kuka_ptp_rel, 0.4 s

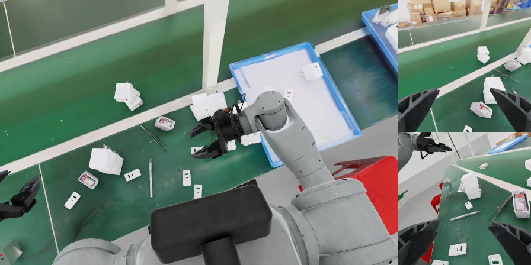R joints -99 -61 84 -113 17 38 78, 260 -22 122, -7 95 -30, 88 -8 -46, 79. L joints 141 -61 -167 -128 -29 47 -69, 250 411 248, 74 -30 -60, -36 -93 3, 79. Camera 77 7 823, 30 -7 -95, -24 -97 0

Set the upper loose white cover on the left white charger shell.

R: PTP_REL {A1 13.25, A2 -7.65, A3 -20.78, A4 4.96, A5 -12.65, A6 3.69, A7 -6.59}
